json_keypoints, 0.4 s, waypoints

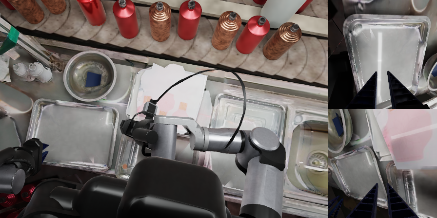R 234 152 90, 14 48 -86, -16 -85 -50, 19. L 110 432 79, 33 8 -94, 94 7 34, 23. Camera 142 1 1076, 20 4 -98, 20 -98 0
{"right": {"points": [217.7, 93.5, 194.0, 237.5, 168.2, 100.1, 231.1, 135.0, 80.5]}, "left": {"points": [70.0, 422.8, 191.5, 130.3, 433.3, 86.1, 89.8, 430.4, 71.4]}}

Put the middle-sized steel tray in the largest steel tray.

{"right": {"points": [213.5, 131.9, 151.3, 228.7, 210.9, 60.3, 231.2, 178.3, 40.4]}, "left": {"points": [0.6, 404.5, 154.2, 64.3, 421.1, 51.7, 25.2, 418.3, 35.7]}}
